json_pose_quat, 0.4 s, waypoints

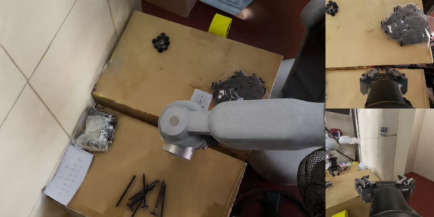R 422 -329 197, 93 28 -25, 29 -96 1, 102. L 539 98 1, -21 -21 -96, -69 73 -1, 21. Camera 744 373 961, -16 -37 -92, -92 40 0
{"right": {"position": [0.422, -0.329, 0.197], "rotation": [0.086, -0.781, -0.117, -0.607], "gripper": 0.102}, "left": {"position": [0.539, 0.098, 0.001], "rotation": [0.138, 0.365, -0.919, 0.058], "gripper": 0.021}}

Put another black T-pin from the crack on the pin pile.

{"left": {"position": [0.539, 0.098, -0.001], "rotation": [0.135, 0.365, -0.920, 0.055], "gripper": 0.000}}
